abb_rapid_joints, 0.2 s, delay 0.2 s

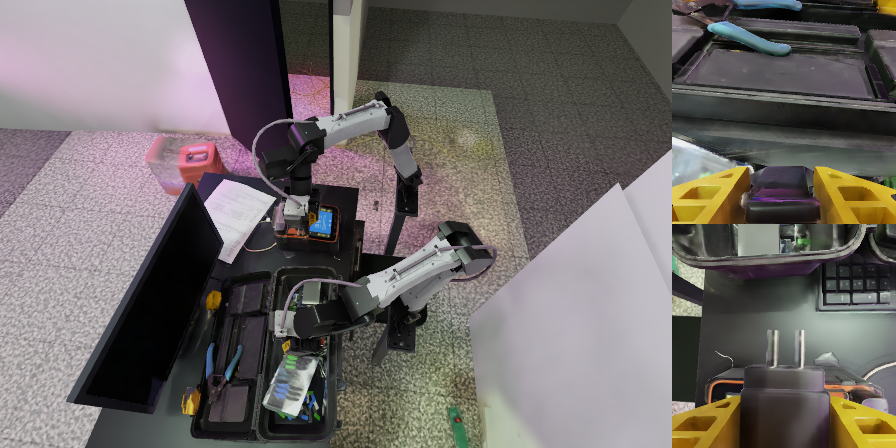R joints 35 115 117 -78 -23 -56, 314 73 209, -5 45 -89, 100 8 -1, 38. L joints 31 66 42 -21 13 14, 299 371 149, 70 18 -69, 23 -97 -3, 31. Camera 154 534 985, 7 -51 -86, -99 -14 0
T_ROB_R: MoveAbsJ [35.2,115.2,117.3,-77.9,-23.0,-56.2], vmax, fine, tool0;
T_ROB_R: g_MoveTo 37.6;
T_ROB_L: MoveAbsJ [31.4,66.0,41.6,-20.7,12.6,13.8], vmax, fine, tool0;
T_ROB_L: g_MoveTo 31.1;

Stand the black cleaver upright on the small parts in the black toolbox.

T_ROB_R: g_MoveTo 0.0;
T_ROB_L: MoveAbsJ [31.4,67.1,37.8,-21.3,11.6,14.0], vmax, fine, tool0;
T_ROB_L: g_MoveTo 0.0;
